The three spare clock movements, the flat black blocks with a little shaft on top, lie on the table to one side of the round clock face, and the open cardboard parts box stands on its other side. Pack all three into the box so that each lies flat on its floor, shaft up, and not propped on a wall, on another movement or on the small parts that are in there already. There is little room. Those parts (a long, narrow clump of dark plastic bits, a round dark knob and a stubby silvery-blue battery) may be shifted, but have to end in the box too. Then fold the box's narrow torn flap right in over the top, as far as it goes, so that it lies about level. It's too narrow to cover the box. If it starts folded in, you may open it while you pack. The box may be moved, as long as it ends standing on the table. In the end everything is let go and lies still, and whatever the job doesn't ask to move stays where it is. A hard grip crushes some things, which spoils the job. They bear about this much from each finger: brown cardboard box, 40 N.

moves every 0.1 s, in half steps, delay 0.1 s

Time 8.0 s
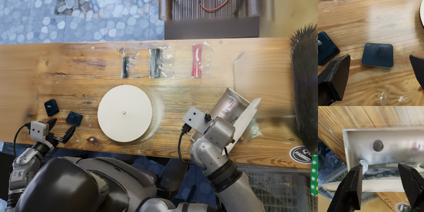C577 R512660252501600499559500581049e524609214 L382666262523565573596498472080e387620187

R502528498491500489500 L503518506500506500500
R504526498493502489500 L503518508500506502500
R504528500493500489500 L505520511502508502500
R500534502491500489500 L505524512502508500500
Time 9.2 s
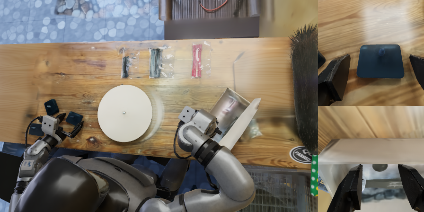C577 R512674253515598489557501582049e521615226 L384676267529565571593499464080e381627192

R507516495 L504506504
R503512494498502498461 L502504502500502500464
R503508494498500498461 L502502502500502500464
R502504496498500500476 L502502502500502500478
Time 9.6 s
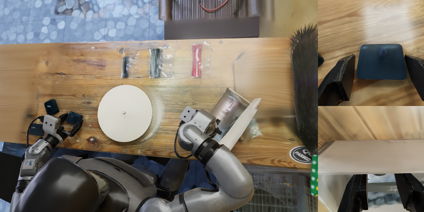C577 R512677253517598488557500582028e521617226 L384677267528565571593499464062e381628193

R500504496498500500490 L504502500500502500485
R500504496498500500490 L504502500500502500485
R502504496498500500490 L502502500500502500485
R504492498 L502492500
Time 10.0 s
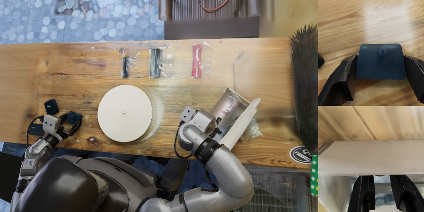C577 R512677253517598488557500582021e521617226 L384677267528564571593499463059e381628193

R506482501 L502484498
R513480509502500498490 L500474498
R518486518504500496490 L502466504
R524492522e496480504 L502466504
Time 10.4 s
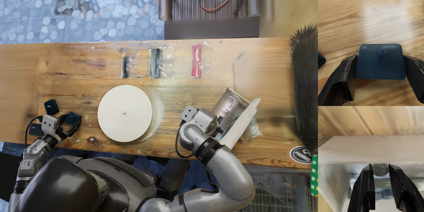C577 R514675254517598488557500582021e521615226 L384675267528565570593499463059e381626192

R526492524504502496490e496480504 L502466504
R524496520504502498490 L502468504e498468502
R524498520 L502468504e496466504
R524496524504500498490 L501468506
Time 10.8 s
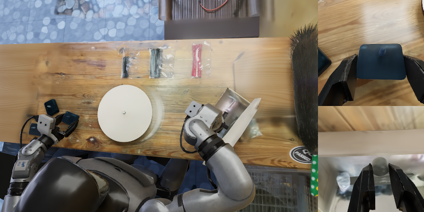C577 R518674257519598490557497582021e520612226 L384670266529566569593498463059e380622192

R524494526506500497490 L499468508
R518494520 L499474506
R516494520504500496490 L499478506
R516496520504500496490 L500482504
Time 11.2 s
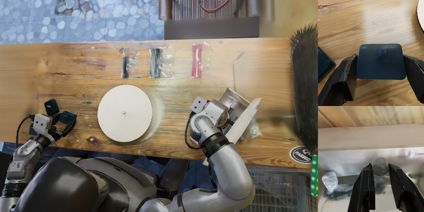C577 R522674261520598492558495582021e520612227 L384666267529565570593499463059e380618192

R516496520504500496490 L498484504
R516496518506498497490 L498486502
R515496515 L498488502
R513496515 L500488502e500480504
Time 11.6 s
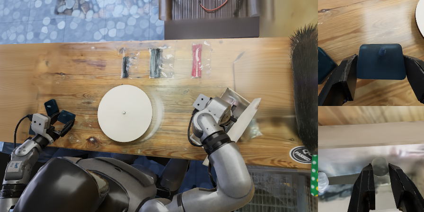C577 R524674263522597494557492582021e520612227 L384665267529565570593499463059e380617192

R513498511 L498490502e500480504
R511498511504500498490 L500490504
R509498511 L497492506
R509498509 L496494504
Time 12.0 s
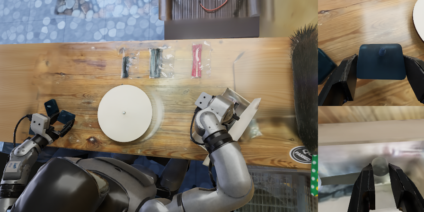C577 R526674265522597496557491582021e520612227 L385664267530565570592499462059e380615193

R511498509502502498490 L496494504
R509500509 L496494504
R509500509502500498490 L496496502
R509500509 L498496502
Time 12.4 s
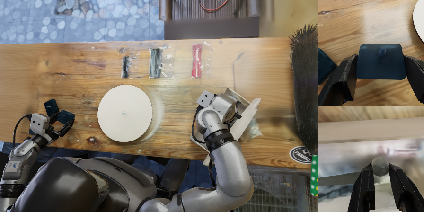C577 R527673266523597497557489581021e520613228 L385663267529565570593499462059e380614193

R509500509504500498490
R511498509
R511498509 Le498488504
R509498509 Le497486506
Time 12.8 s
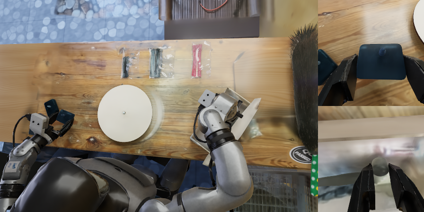C577 R529674267524597498557488581021e520613228 L384663267529565571593499462059e380614193

R505498507
R502500504
hold
hold
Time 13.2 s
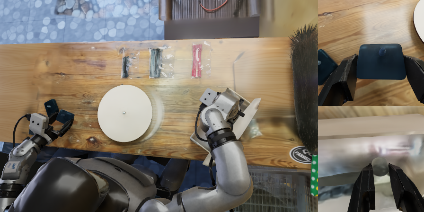C577 R530674268524597498557487581021e520613228 L384663267529565571593499463059e380613193

hold
hold
R504500502502500498490 L512502501502506498490
R510500505 L524504504502510498490
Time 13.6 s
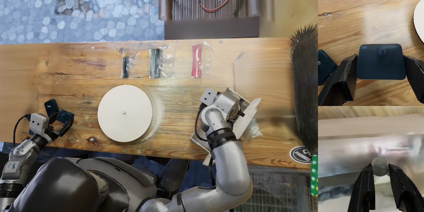C577 R530674268524597498557487581021e520613228 L385663267529564571593499463059e380613194

R512502505 L532504505504514498490
R513502507502500496490 L538502505504516498490
R512504505 L533502507504516498490
R512504505 L535502509507516495490
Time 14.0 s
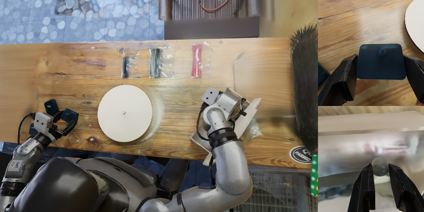C577 R531674269525597499557486581021e520614228 L389663268535562570590498456059e379614194

R514502505502500498490 L535500509509514493490
R512502505 L537498509509514493490
R512504505 L537498509509514493490e489508511
R512504505502500498490 L539498510511514493490
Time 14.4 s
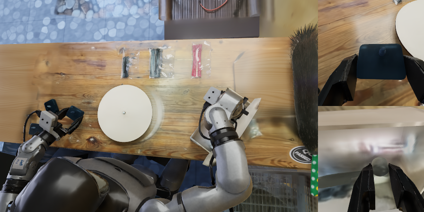C577 R533675269526597500557485581021e520614228 L395663271543557570586497450059e377617195

R510502505 L531500509509512493490
R508502503 L529498509509510493490
R506502503 L531498509509512493490
R506504501 L535496509511512491490
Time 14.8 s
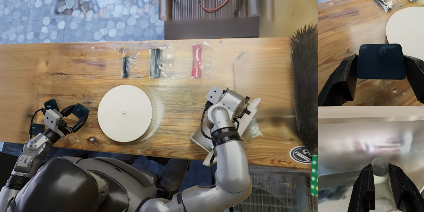C577 R535675270526597501556484581021e520615229 L400663272550551570583496444059e376620197

R506504503 L537496509511512491490
R506504501 L537496509511512491490e488516517
R506502503 L530498507507510493490e489506515
R504502500 L528496507509510493490
